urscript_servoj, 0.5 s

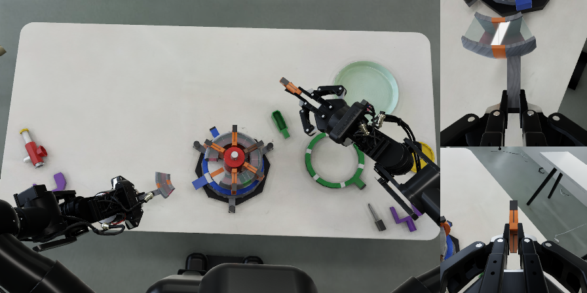R joints 85 -50 -13 87 -104 -4 10, 502 -138 291, 63 63 -45, 77 -56 29, 12. L joints -100 53 61 -116 105 -1 5, 263 239 113, 26 -34 -90, -91 -39 -11, 15. Camera 140 29 1358, 21 1 -98, 5 -100 0
servoj([1.4812, -0.8774, -0.2302, 1.5231, -1.8098, -0.0742, 0.1702]) # right
rq_move(219) # right
servoj([-1.7394, 0.9192, 1.0632, -2.0179, 1.8395, -0.0240, 0.0905]) # left
rq_move(213) # left

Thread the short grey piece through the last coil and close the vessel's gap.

servoj([1.4831, -0.6821, -0.2072, 1.5216, -1.7686, -0.0127, 0.0656]) # right
rq_move(255) # right
rq_move(255) # left
